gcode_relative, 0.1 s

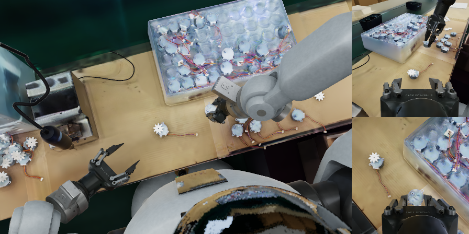R 275 -121 69, 20 23 -95, 73 -69 -2, 37. L 201 139 131, 41 -71 -57, -87 -50 0, 64. Camera 97 34 1014, 19 -5 -98, -25 -97 0

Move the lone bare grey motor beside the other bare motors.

T1 G91 G1 X-3.5 Y-2.3 Z-1.3 A0.2 B0.3 C3.8 S23.2
T2 G91 G1 X0.0 Y0.0 Z0.0 A0.0 B0.0 C0.0 S62.6
